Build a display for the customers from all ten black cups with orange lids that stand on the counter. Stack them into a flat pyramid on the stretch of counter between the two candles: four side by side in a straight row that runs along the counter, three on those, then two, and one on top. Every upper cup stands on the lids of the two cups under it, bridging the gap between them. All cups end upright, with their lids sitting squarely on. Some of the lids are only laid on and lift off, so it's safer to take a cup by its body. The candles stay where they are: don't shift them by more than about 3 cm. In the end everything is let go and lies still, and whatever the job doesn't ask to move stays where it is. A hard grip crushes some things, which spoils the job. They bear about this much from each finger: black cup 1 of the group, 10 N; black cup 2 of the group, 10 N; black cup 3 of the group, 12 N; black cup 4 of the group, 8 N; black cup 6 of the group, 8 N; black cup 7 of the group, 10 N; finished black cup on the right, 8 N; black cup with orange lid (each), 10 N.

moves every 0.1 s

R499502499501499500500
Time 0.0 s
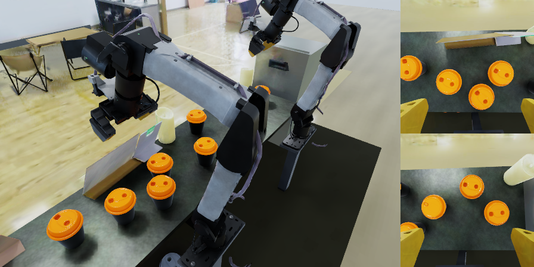C537 R560589510465588531563498577094 L450589374467590529560497580094

R499503498501498501500
R497508496503495503500
R495510493505492505500
R493515487506487508500
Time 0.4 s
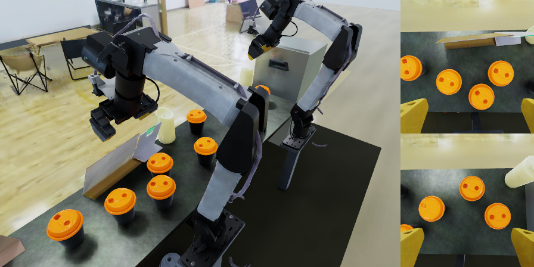C537 R560594510462587533561497579094 L450589374467590529560497580094

R490518483506484510500
R488524480506480511500
R486527478506478513500
R485531476506477514500
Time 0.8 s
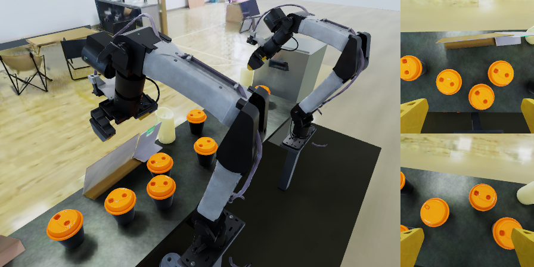C537 R557602506449580532549496587094 L450589374467590529560497580094

R485532475505476514500
R485533475504476515500
R484534475504476516500
R484536473503476517500
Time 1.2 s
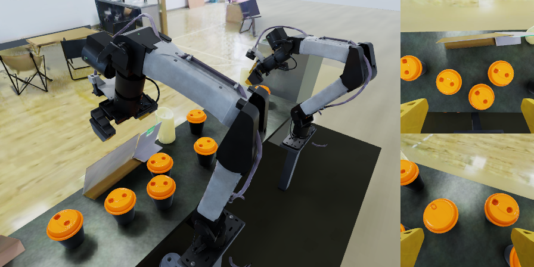C537 R552617501430567524529496596094 L450589374467590529560497580094

R484537472502476517500
R485537472501477517500
R486536473500479516500
R488529475499482514500
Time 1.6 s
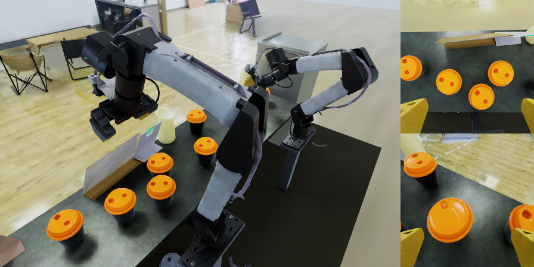C537 R548629496418555513512495599094 L450589374467590529560497580094

R491524478498484512500
R494515483498488509500
R496509487498491506500
R498502491499494505500
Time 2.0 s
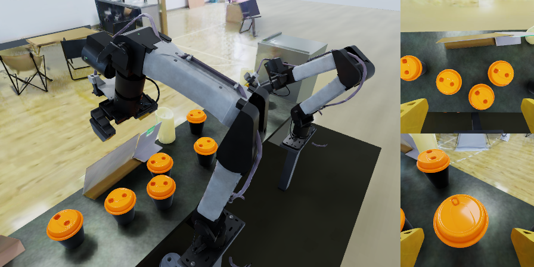C537 R546637492412548502501497600094 L450589374467590529560497580094

R499499494499496503500
R500499495499497503500
R500498496500497502500
R500499497500497502500
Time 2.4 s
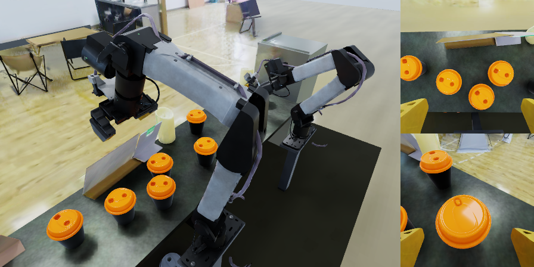C537 R546637491412547501499498600094 L450589374467590529560497580094

R500498497500498502500
R500498497
R500498497
R500498497
R500498497
R500498497
R500498497
R500498498
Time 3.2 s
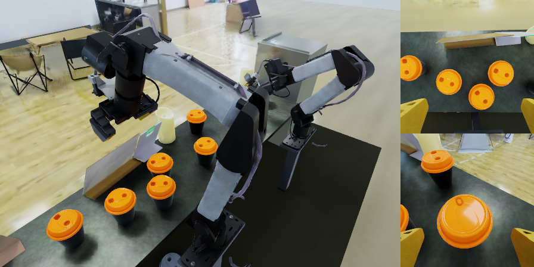C537 R546637491411546499499498600094 L450589374467590529560497580094

R500498499
R500498499
hold
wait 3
R499503500
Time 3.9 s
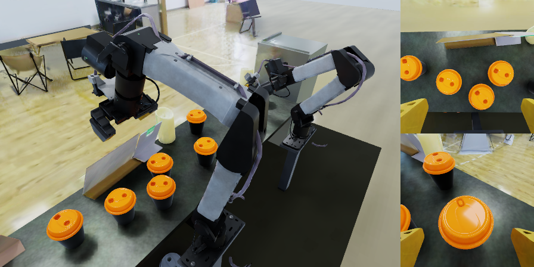C537 R545637491411545499498498600094 L450589374467590529560497580094

R499507500500498500500
R498516500500497499500
R497524499499496499500
R495531498499495499500
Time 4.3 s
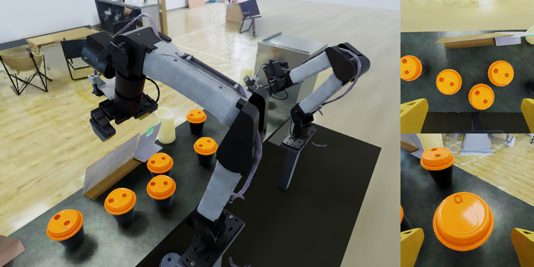C537 R544641491410544498496496600094 L450589374467590529560497580094

R493533497499494499500
R491533495498494498500
R490530494498494498500
R492522493498496498500
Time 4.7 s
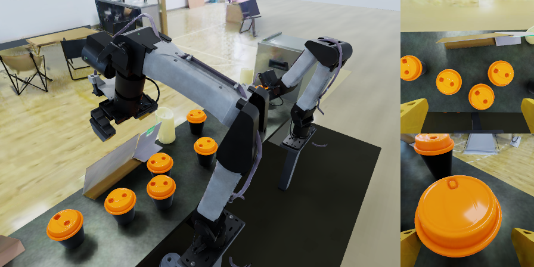C537 R542651492411544494491497600094 L450589374467590529560497580094

R492518493498496498500
R491515494499497499500
R491516495498497498500
R494514495497499498500
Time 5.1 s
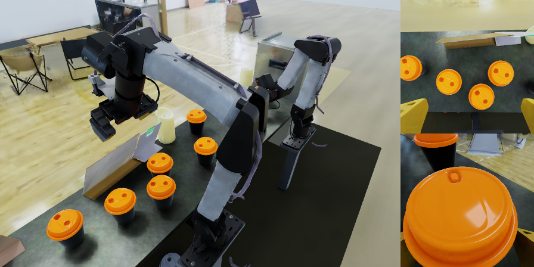C537 R539655491410543491487496599094 L450589374467590529560497580094

R494511497498499498500
R494510497498500498500
R493511497498500497500
R493510498498500497500
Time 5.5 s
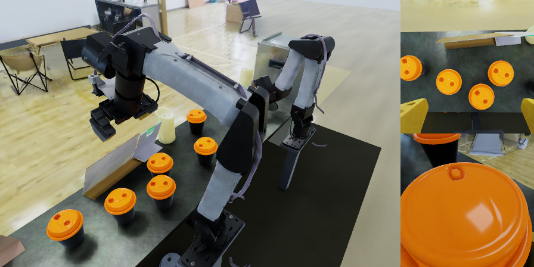C537 R537657490411543489486496599094 L450589374467590529560497580094

R494510499498500497500
R494508501
R494505502
R495503502
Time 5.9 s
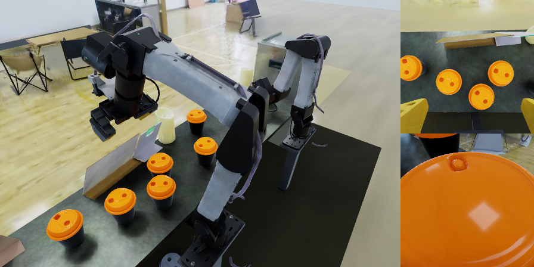C537 R537659489411544488485498599094 L450589374467590529560497580094

R495502503
R495502503
R495502503
R495502503
R495502503
R495502503
R495500504
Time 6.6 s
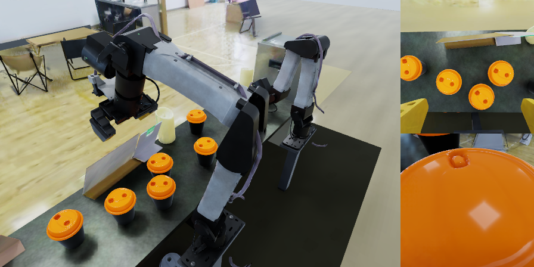C537 R537659489412545488485498599094 L450589374467590529560497580094

R495499504
R495499504
R496499504
R496499504
R496499504
R496499504
R496499504
R496499503
R497499502
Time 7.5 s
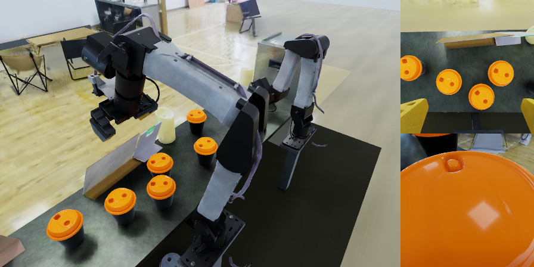C537 R536659490412545488486498599094 L450589374467590529560497580094

hold
hold
hold
R499500501500500500481
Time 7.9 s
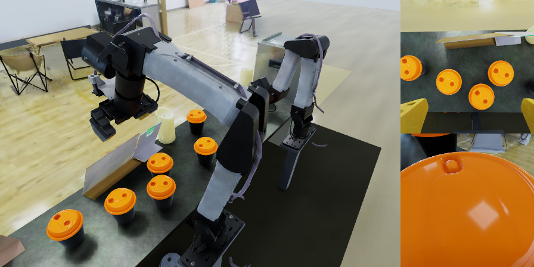C537 R536659490412545488486498599089 L450589374467590529560497580094

R499500500500500500481
R500500500500500500490
hold
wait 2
R500500500500500500494
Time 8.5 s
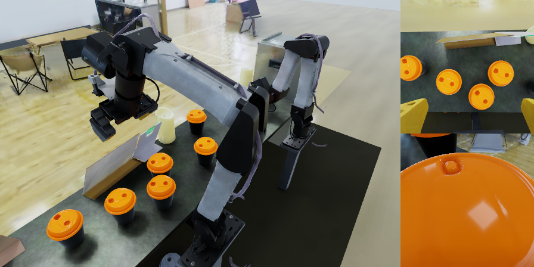C537 R536659490412545488486498599073 L450589374467590529560497580094

R500500500500500500494
hold
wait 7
R500497500
R500493500500499502500
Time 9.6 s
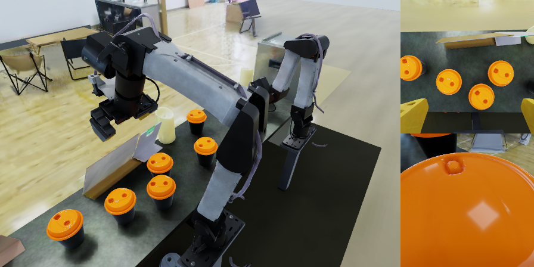C537 R536659490412545488486498599071 L450589374467590529560497580094

R500484500500499504500
R499475500499499505500
R497463500500499506500
R496457501500499507500
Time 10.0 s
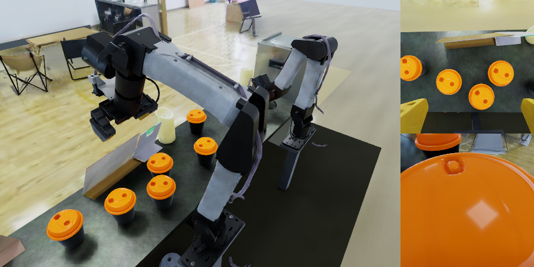C537 R536653489411544488486499599071 L450589374467590529560497580094

R494458502501501506500
R494462501500502505500
R495473502499503503500
R495481501500503501500
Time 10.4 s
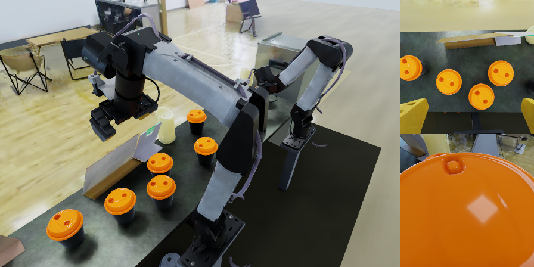C537 R534643490409540490488498599071 L450589374467590529560497580094

R497489502
R498492502
R498494502
R499495501
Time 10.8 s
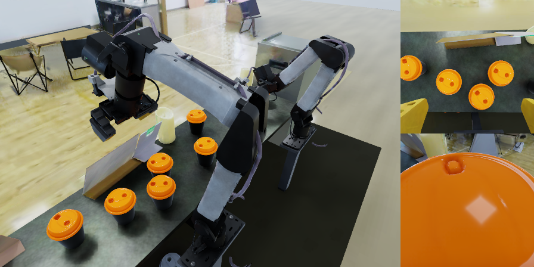C537 R533642490409541491489499599071 L450589374467590529560497580094

R499494501
R499494501
R499494501
R499494501
R499494501
R499494501
R499495501
R499497500
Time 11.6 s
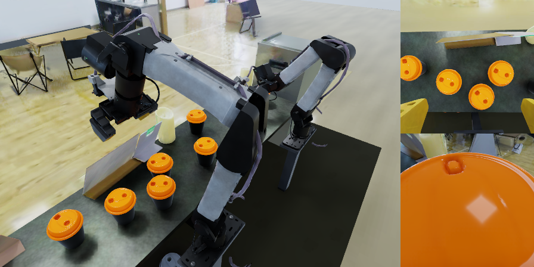C537 R533641491409540491490498599071 L450589374467590529560497580094

hold
hold
R498499500500502500500
R495499501
R488499504500507499500
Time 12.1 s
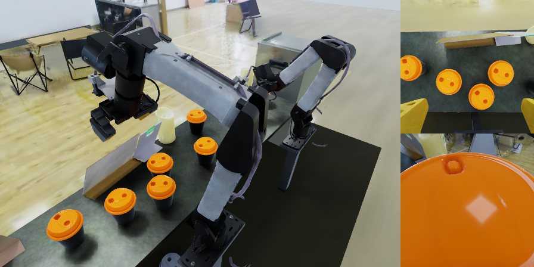C537 R532640490409540492490497600071 L450589374467590529560497580094

R483500508500510499500
R474505513499516497500
R468511517497521495500
R465521519496523493500
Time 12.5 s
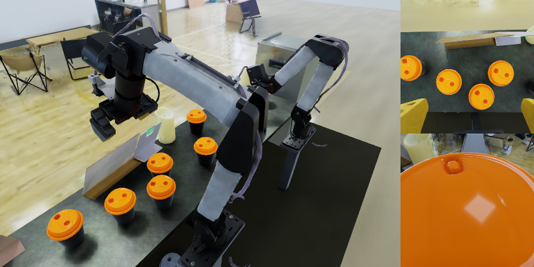C537 R523639490408539500498495600071 L450589374467590529560497580094

R466527523497524493500
R476531521497520494500
R485531518498516496500
R494525513499511497500
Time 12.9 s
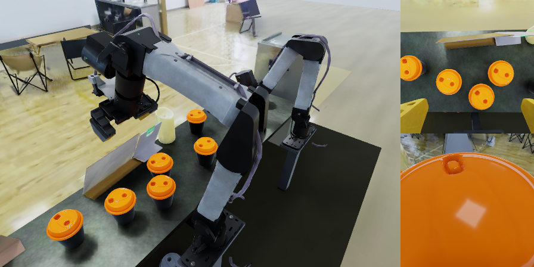C537 R513647494411544516516497599071 L450589374467590529560497580094

R497520509499507497500
R499511506500504498500
R500507504
R500505503
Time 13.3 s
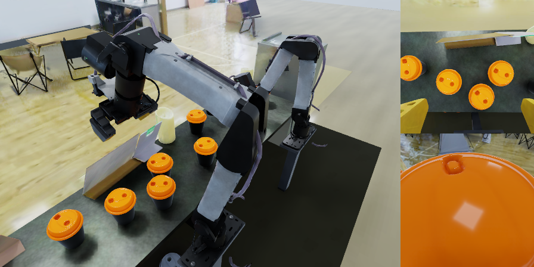C537 R512650495413545518519498598071 L450589374467590529560497580094

R500505502
R500505502
R500505502
R500505502
R500505502
R500505502
R501504501
